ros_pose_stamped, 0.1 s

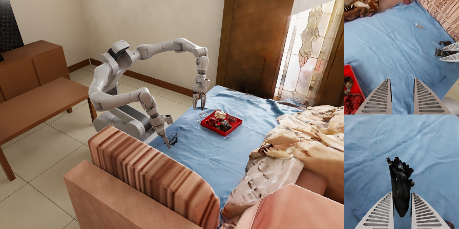R 572 -214 109, 34 12 -93, 69 -70 17, 39. L 616 107 244, 23 -50 -84, -62 -74 27, 52. Camera 1319 -1300 1257, -46 69 -56, 83 55 0
right_pose: {position: {x: 0.5716, y: -0.2142, z: 0.1085}, orientation: {x: 0.904, y: 0.386, z: 0.185, w: 0.012}}
right_gripper: {position: 0.0395}
left_pose: {position: {x: 0.6161, y: 0.1071, z: 0.2443}, orientation: {x: 0.911, y: -0.296, z: 0.196, w: 0.209}}
left_gripper: {position: 0.0524}

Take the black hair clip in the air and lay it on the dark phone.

right_pose: {position: {x: 0.5737, y: -0.2356, z: 0.1168}, orientation: {x: 0.922, y: 0.349, z: 0.168, w: 0.014}}
right_gripper: {position: 0.0350}
left_pose: {position: {x: 0.6169, y: 0.1079, z: 0.2448}, orientation: {x: 0.911, y: -0.295, z: 0.197, w: 0.210}}
left_gripper: {position: 0.0541}
